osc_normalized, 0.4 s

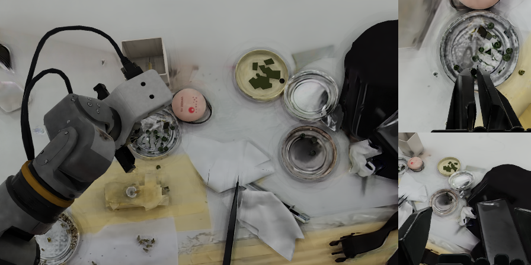R 167 -276 188, 75 33 -57, 39 -92 -3, 82. L 298 78 29, 17 -30 -94, -89 -46 -2, 6. Camera 97 14 711, 26 -3 -96, -13 -99 0

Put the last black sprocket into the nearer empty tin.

[0.000, 0.000, 0.000, 0.000, 0.000, 0.000, -1.00, -0.075, -0.300, 0.091, 0.082, -0.152, -0.377, 1.00]
